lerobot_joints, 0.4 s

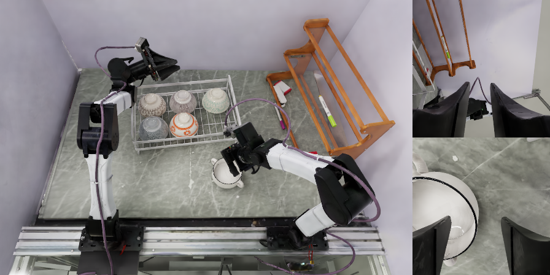R joints 35 88 46 -20 1 1, 259 -125 45, 39 25 -89, 55 -83 1, 69. L joints -2 134 95 65 64 -110, 524 114 286, 36 -91 21, -14 17 97, 29. Camera -181 36 967, 52 -4 -85, -1 -100 4
{"right_j1.pos": 35.0, "right_j2.pos": 87.9, "right_j3.pos": 45.9, "right_j4.pos": -20.2, "right_j5.pos": 0.7, "right_j6.pos": 1.1, "right_grip.pos": 75, "left_j1.pos": -2.4, "left_j2.pos": 134.0, "left_j3.pos": 95.3, "left_j4.pos": 64.6, "left_j5.pos": 63.7, "left_j6.pos": -109.6, "left_grip.pos": 32}

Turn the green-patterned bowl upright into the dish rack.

{"right_j1.pos": 35.0, "right_j2.pos": 84.6, "right_j3.pos": 50.4, "right_j4.pos": -27.7, "right_j5.pos": 0.8, "right_j6.pos": 1.3, "right_grip.pos": 75, "left_j1.pos": -2.4, "left_j2.pos": 134.0, "left_j3.pos": 95.3, "left_j4.pos": 64.6, "left_j5.pos": 63.7, "left_j6.pos": -109.6, "left_grip.pos": 32}
